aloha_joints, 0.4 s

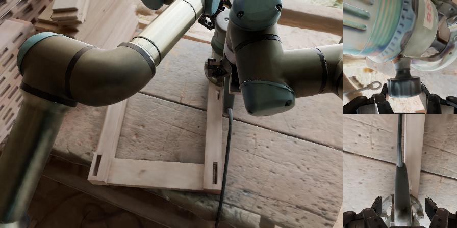R joints 104 -85 111 -134 -94 13, 523 -61 211, 31 1 -95, -2 100 1, 71. L joints 70 -27 36 -105 -138 -12, 806 -56 145, -20 -71 -67, 8 67 -73, 52. Camera 71 -1 768, 50 14 -85, 14 -99 -8
[1.216, -0.475, 0.628, -1.825, -2.404, -0.217, 0.59, 1.810, -1.479, 1.929, -2.335, -1.647, 0.225, 0.80]

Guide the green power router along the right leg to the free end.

[1.217, -0.476, 0.626, -1.824, -2.404, -0.216, 0.15, 1.806, -1.460, 1.937, -2.359, -1.641, 0.220, 0.80]
